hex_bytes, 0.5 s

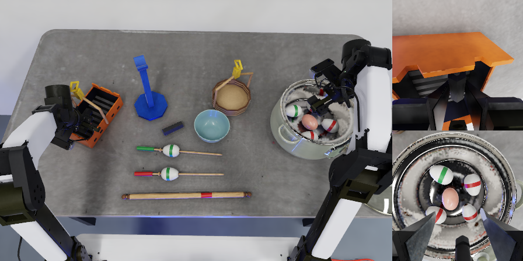R 398 689 434, 4 99 13, 87 -10 49, 71. L -370 814 451, -7 89 45, -90 -25 36, 23. Camera 852, 2 89 45, 100 -2 0

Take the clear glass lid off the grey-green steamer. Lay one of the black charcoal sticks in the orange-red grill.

83C7E48EB86F7A77B92FA7F98037FC800800800FFF
